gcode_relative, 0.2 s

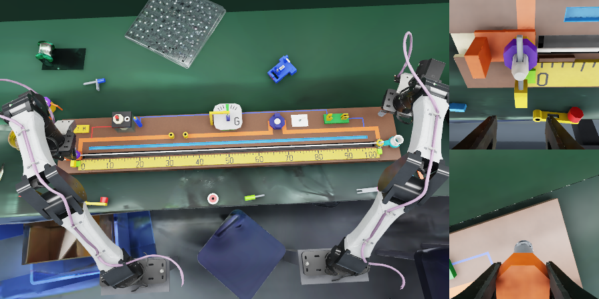R 468 -526 116, 25 -8 -96, -31 -95 0, 32. L 357 507 102, -28 0 -96, -2 -100 1, 33. Camera 81 24 1084, 27 -1 -96, -5 -100 0

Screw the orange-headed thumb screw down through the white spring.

T1 G91 G1 X0.3 Y-0.2 Z0.6 A-0.1 B-0.1 C0.0 S0.0
T2 G91 G1 X0.0 Y0.0 Z0.0 A0.0 B0.0 C0.0 S33.1
